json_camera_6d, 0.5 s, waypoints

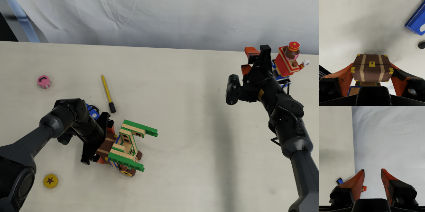R 235 -122 841, -16 -66 73, 1 -74 -67, 47. L -168 128 976, 26 53 81, 30 -84 45, 84. Camera 989, 0 -46 -89
{"right": {"position": [0.235, -0.122, 0.841], "rotation": [-0.987, 0.102, -0.126, 0.008, -0.744, -0.668], "gripper": 0.047}, "left": {"position": [-0.168, 0.128, 0.976], "rotation": [-0.920, -0.126, 0.372, 0.298, -0.840, 0.453], "gripper": 0.084}}

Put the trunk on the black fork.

{"right": {"position": [0.235, -0.122, 0.841], "rotation": [-0.987, 0.105, -0.125, 0.005, -0.743, -0.669], "gripper": 0.046}, "left": {"position": [-0.159, 0.143, 0.976], "rotation": [-0.907, -0.151, 0.394, 0.332, -0.831, 0.445], "gripper": 0.043}}
